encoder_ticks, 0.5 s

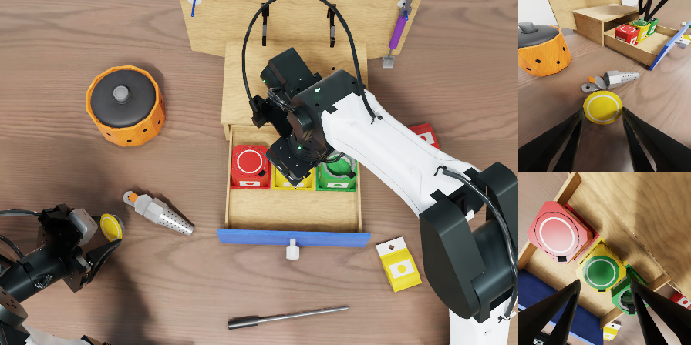R joints 35 117 90 -56 0 -9, 347 -17 86, 11 8 -99, 68 -73 2, 66. L joints 49 101 33 -33 59 103, 230 302 50, 60 -62 -50, -72 -70 0, 51. Camera 11 34 915, 35 2 -94, 1 -100 -2
2443,3374,3070,1416,2045,1944,66,2609,3202,2424,1674,2718,3222,51

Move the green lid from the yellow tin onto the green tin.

2441,3360,3067,1423,2024,1930,65,2609,3202,2424,1674,2718,3222,47
